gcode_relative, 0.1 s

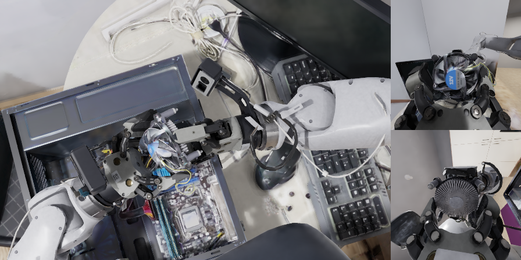R 367 6 447, 17 95 24, -2 25 -97, 98. L 371 -1 457, 8 -90 43, -100 -8 0, 98. Camera 204 38 1277, 20 -10 -97, -43 -90 0

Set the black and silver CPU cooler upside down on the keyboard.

T1 G91 G1 X0.0 Y0.0 Z0.0 A0.0 B0.0 C0.0 S60.0
T2 G91 G1 X-0.1 Y0.8 Z0.0 A0.3 B0.0 C0.1 S117.0
